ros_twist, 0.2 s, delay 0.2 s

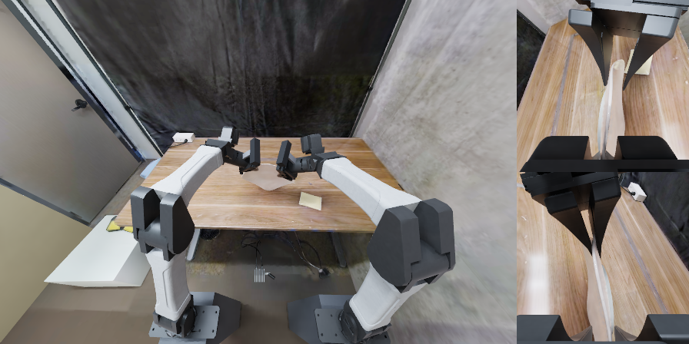R 472 -67 179, 43 71 -56, 90 -27 34, 27. L 490 44 185, 28 -75 -60, -92 -2 -40, 3. Camera 30 15 650, 69 3 -72, 2 -100 -2

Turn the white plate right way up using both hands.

right_twist: {linear: {x: -0.013, y: 0.000, z: -0.030}, angular: {x: -0.02, y: 0.08, z: 0.04}}
right_gripper: {position: 0.000}
left_twist: {linear: {x: 0.000, y: 0.000, z: 0.000}, angular: {x: 0.00, y: 0.00, z: 0.00}}
left_gripper: {position: 0.000}
